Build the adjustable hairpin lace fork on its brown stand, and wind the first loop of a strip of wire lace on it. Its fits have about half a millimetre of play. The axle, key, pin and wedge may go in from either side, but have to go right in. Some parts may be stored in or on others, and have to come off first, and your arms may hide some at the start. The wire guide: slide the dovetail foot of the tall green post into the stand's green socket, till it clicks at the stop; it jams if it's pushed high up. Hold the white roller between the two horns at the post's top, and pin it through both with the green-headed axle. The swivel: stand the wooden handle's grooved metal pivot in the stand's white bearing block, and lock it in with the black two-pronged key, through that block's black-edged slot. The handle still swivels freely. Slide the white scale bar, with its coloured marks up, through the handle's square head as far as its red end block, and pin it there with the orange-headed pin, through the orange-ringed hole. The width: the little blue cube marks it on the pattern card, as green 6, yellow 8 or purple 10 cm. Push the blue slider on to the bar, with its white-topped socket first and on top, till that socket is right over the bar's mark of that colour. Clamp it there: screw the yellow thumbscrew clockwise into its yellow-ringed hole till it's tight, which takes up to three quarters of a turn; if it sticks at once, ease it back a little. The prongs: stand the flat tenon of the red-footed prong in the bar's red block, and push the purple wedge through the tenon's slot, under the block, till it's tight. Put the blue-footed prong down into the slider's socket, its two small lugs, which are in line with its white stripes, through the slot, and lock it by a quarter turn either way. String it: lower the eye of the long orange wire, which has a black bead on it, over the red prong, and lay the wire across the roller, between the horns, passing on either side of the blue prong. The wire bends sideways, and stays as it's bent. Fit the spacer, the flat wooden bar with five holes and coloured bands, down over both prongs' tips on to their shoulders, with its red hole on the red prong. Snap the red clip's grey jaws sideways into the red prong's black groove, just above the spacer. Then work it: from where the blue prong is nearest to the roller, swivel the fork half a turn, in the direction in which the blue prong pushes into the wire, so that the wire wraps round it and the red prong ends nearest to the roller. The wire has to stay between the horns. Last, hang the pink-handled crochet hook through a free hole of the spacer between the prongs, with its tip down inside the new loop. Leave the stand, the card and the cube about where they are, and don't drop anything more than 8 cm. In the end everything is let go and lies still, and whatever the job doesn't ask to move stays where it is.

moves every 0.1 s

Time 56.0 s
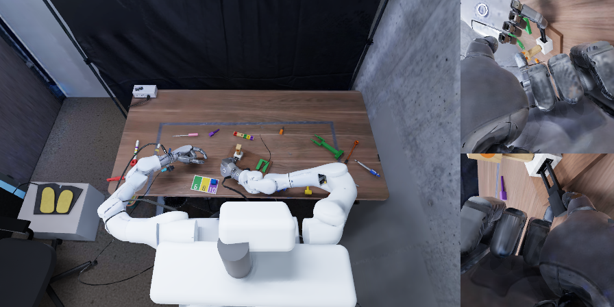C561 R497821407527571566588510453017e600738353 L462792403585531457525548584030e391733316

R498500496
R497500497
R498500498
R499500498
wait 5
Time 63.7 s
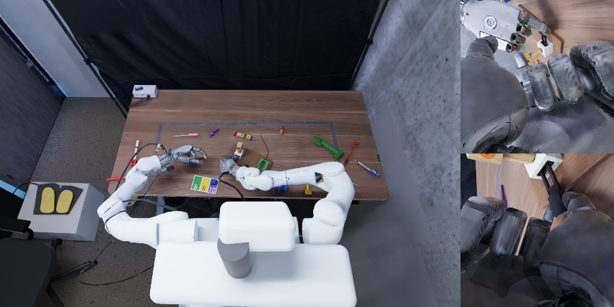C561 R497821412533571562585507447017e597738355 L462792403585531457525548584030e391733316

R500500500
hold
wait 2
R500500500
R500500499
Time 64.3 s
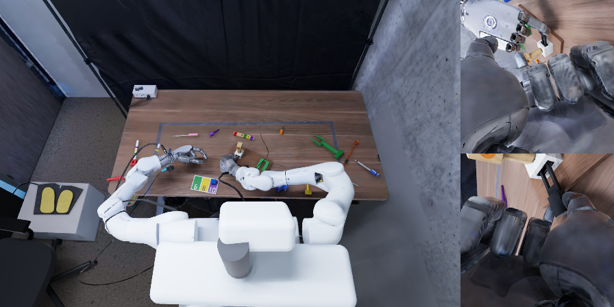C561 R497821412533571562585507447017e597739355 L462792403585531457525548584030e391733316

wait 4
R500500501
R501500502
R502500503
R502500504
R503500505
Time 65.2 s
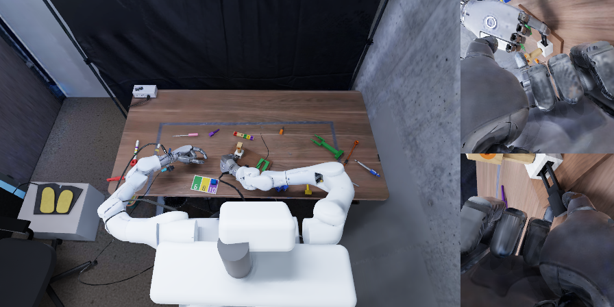C561 R497821412533571562585508447017e597739354 L462792403585531457525548584030e391733316

R504499506
R500500500
R500500500
hold
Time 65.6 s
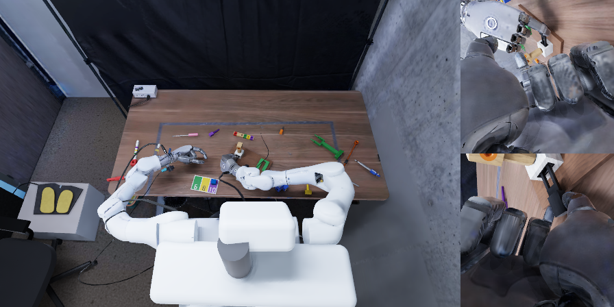C561 R498821412533571562584507447017e597739354 L462792403585531457525548584030e391733316

hold
hold
R498500497
R497500495
R497500495
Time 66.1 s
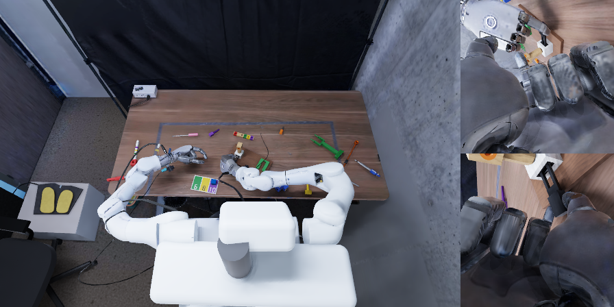C561 R497821411533571562584507447017e597739354 L462792403585531457525548584030e391733316

R496500494
R496500494
R496500495
R498500497
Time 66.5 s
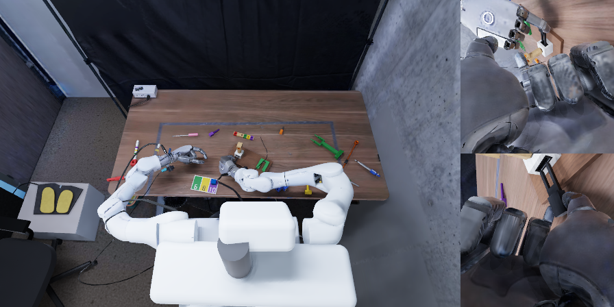C561 R496821410533571562584507447017e596739354 L462792403585531457525548584030e391733316

hold
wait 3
R500501500499499501490
R501500500
R503500501
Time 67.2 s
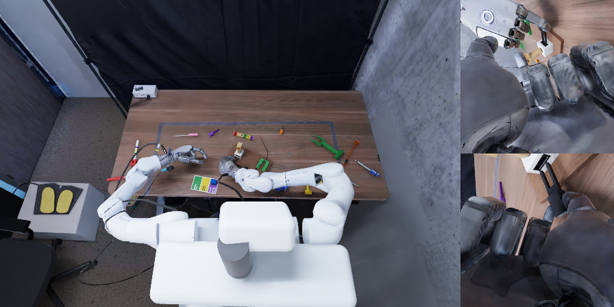C561 R496822409532572562585508447017e597739354 L462792403585531457525548584030e391733316

R501499502
hold
hold
hold
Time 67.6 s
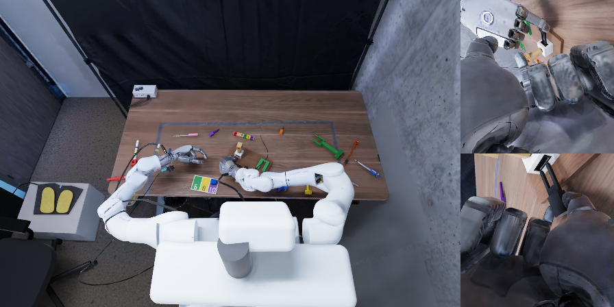C561 R496821410532572562585508448017e597739354 L462792403585531457525548584030e391733316

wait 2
R501500501
R502500502
R503500504
R503499505
R503499506
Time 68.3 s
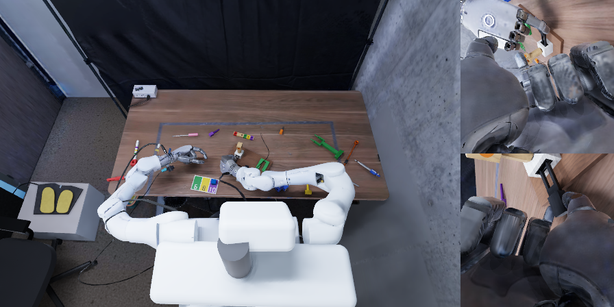C561 R497821411532572562585508448017e598739354 L462792403585531457525548584030e391733316

R503500506
R504500507
R503500505
R502500504
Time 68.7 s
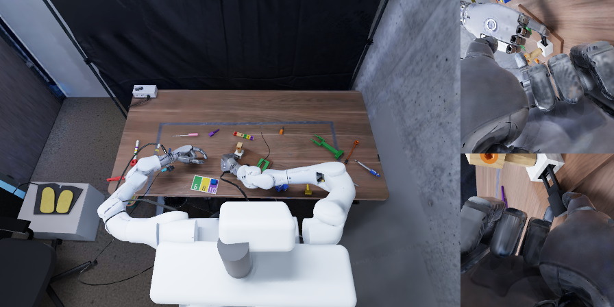C561 R498821413532572562585508448017e598738354 L462792403585531457525548584030e391733316

R500500500
R500500500
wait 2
R500500499499500499490
R499500498498499498490
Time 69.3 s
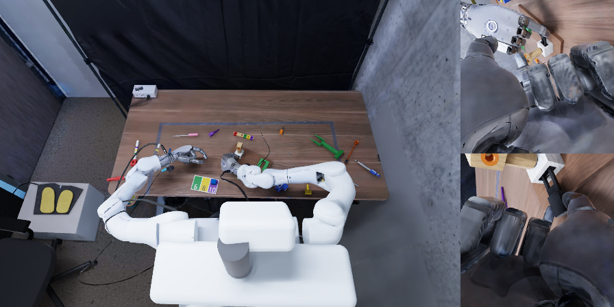C561 R498821413532572562585507448017e598738355 L462792403585531457525548584030e391733316

hold
hold
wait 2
R500500500
R501500502
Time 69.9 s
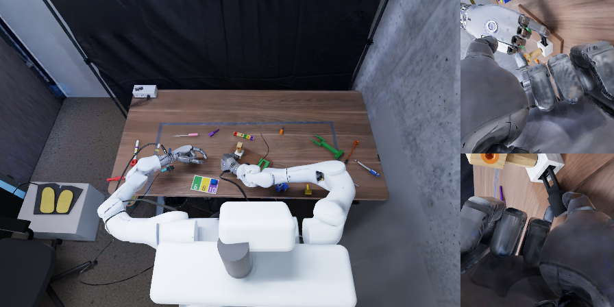C561 R498821413533572561585505448017e598737355 L462792403585531457525548584030e391733316

R502500504
R503500506
R500500500
R500500500
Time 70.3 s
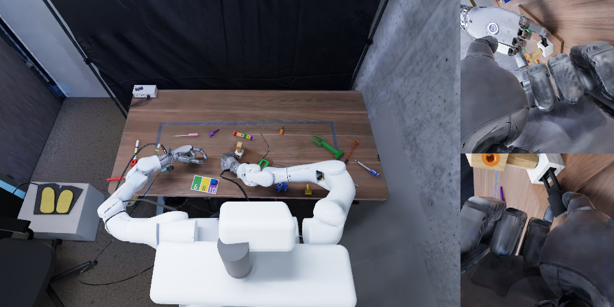C561 R499821414533572561585505448017e598737355 L462792403585531457525548584030e391733316

hold
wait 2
R499500499
R498500499500501501490
hold
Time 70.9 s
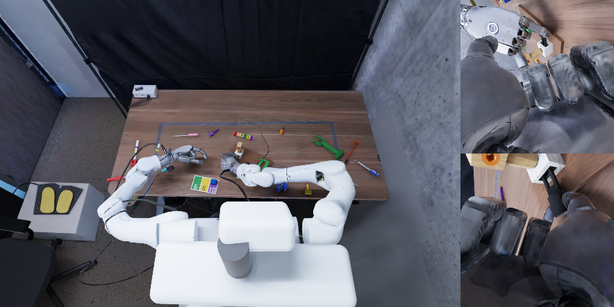C561 R498821414533572561585506448017e597737355 L462792403585531457525548584030e391733316

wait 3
R500500500
R501500501
R502500503
R503500506
R500500500
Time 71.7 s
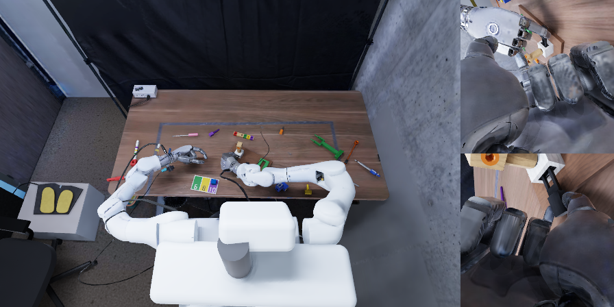C561 R498821414532572561585506448017e598737355 L462792403585531457525548584031e391733316

R500500500
hold
hold
hold
R500501500501500500490
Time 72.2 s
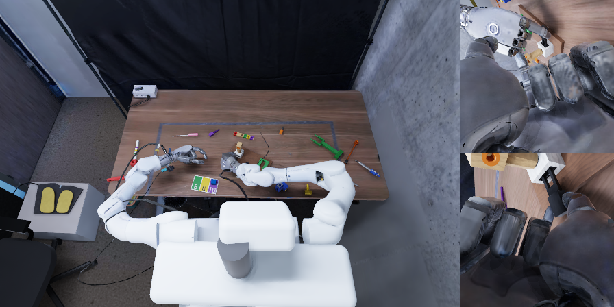C561 R498821414533572561585506448017e597737355 L462792403585531457525548584031e391733316

R499501499502501499490
hold
hold
hold
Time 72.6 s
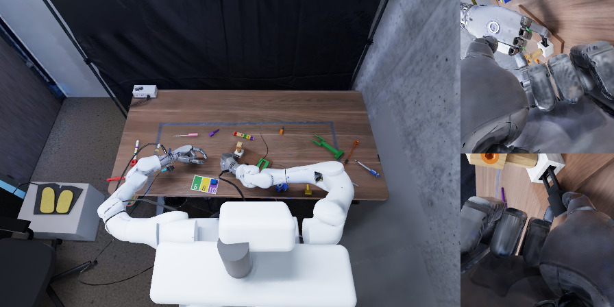C561 R498821414534571562585506447017e596738355 L462792403585531457525548584031e391733316

hold
R501500501
R501500502
R502500504
R504500506
R500500500
R500500500
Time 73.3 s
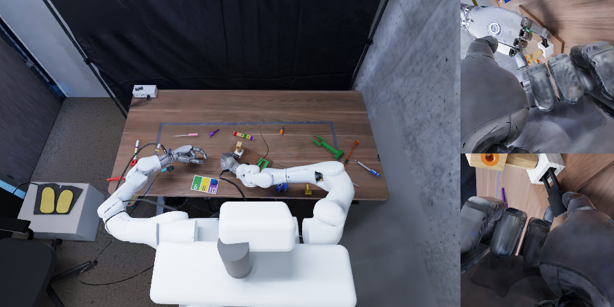C561 R498821414534571562585506447017e597738355 L462792403585531457525548584031e391733316

hold
hold
hold
R500499499497499501490
R500498498495498502490
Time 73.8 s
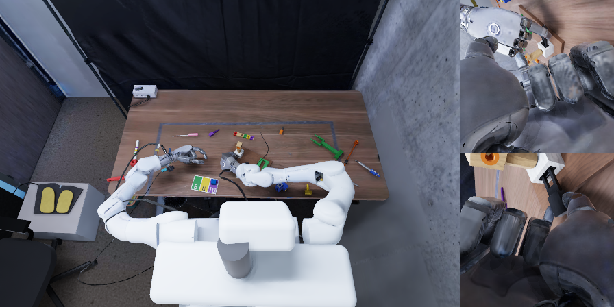C561 R498821414533573561585506447017e597738355 L462792403585531457525548584031e391733316

R500497499496499502490
hold
hold
hold
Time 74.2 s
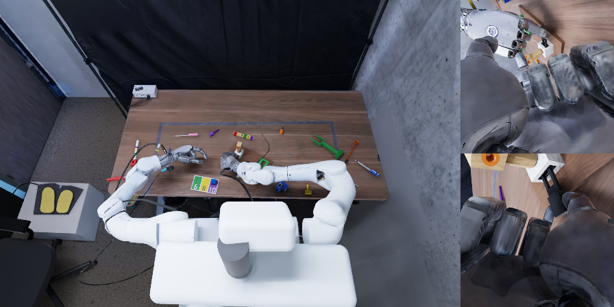C561 R498821414531575559585506448017e598737355 L462792403585531457525548584031e391733316

R501500501
R502500502
R503500504
R504500507
R500500500
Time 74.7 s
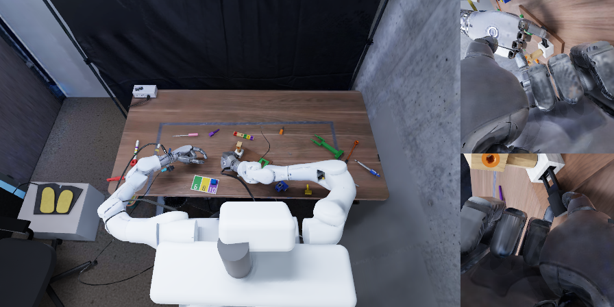C561 R498821414531575559585506448017e598736355 L462792403585531457525548584031e391733316

R500500500
hold
hold
hold
R497500497
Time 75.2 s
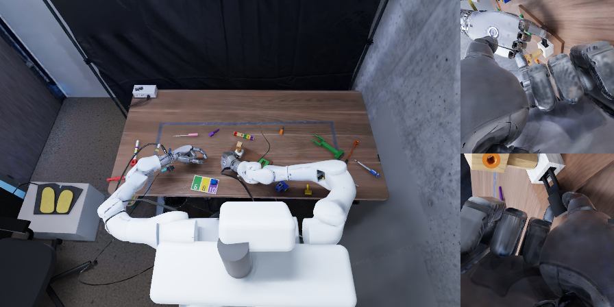C561 R498821414531575559585505448017e598736355 L462792403585531457525548584031e391733316

R496500494
R495500493
R495500492
R495500492
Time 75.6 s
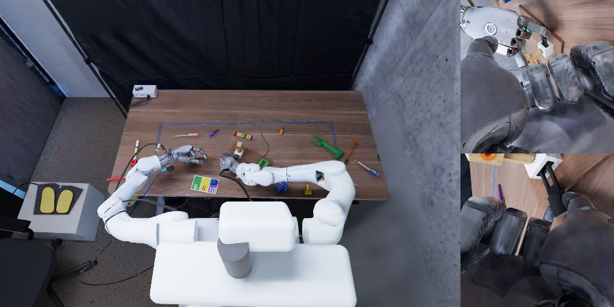C561 R497821412532575559585505447017e597737355 L462792403585531457525548584031e391733316

R495500492
R496500494
R499501497
hold
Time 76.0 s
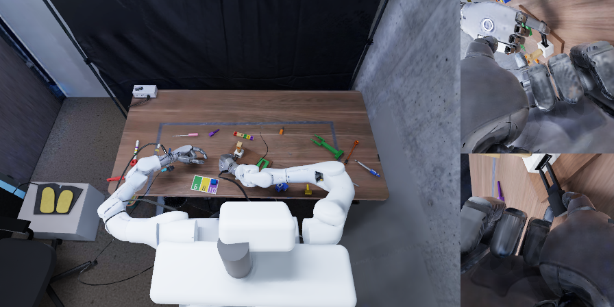C561 R496820411531575559585506448017e597738355 L462792403585531457525548584031e391733316

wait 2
R501502499501500499490
R501503500502500499490
R500503499
hold
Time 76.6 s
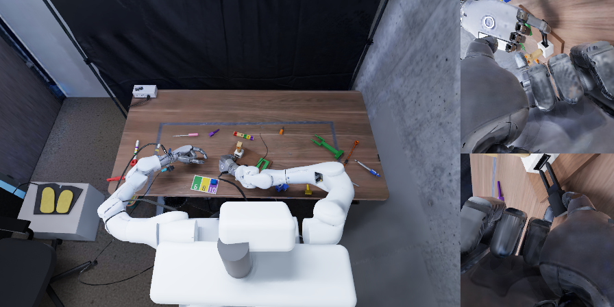C561 R496821410532574560585506448017e597738355 L462792403585531457525548584031e391733316

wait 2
R501500502
R502500503
R502499504
R503499505
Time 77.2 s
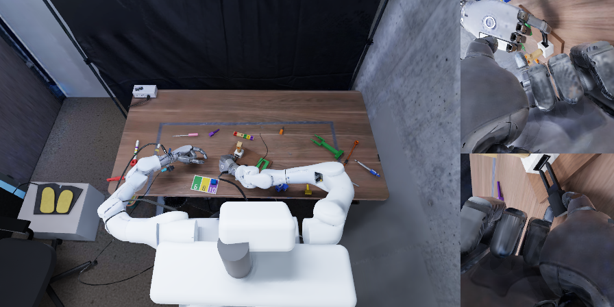C561 R496822411532574560585506448017e597738355 L462792403585531457525548584031e391733316

R504499507
R505499508
R505499508
R506498510
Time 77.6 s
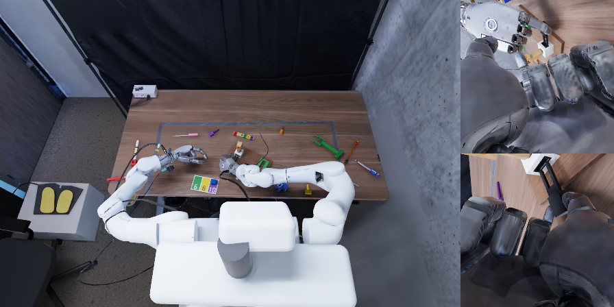C561 R496822412531574560586506449017e597738355 L462792403585531457525548584031e391733316

R506498509
R505498507
R504498505
R503498505
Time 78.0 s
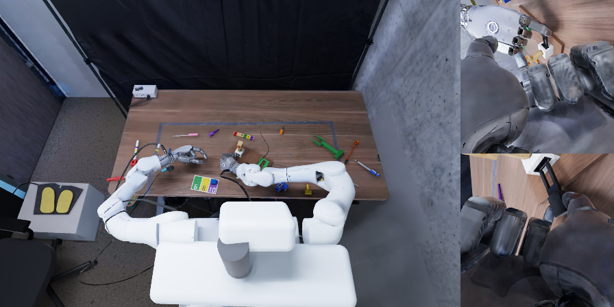C561 R497822413531574560585506448017e597738355 L462792403585531457525548584031e391733316

R503498504
R501499502
hold
hold
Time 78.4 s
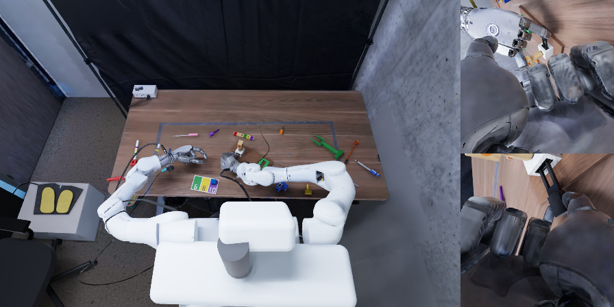C561 R498821414532573560585506448017e598737355 L462792403585531457525548584031e391733316

hold
R498500496 L491496507
R496500493 L482493514
R493501484501498500490 L484489528501500504468
R492501476501495500490 L493488538501502508468
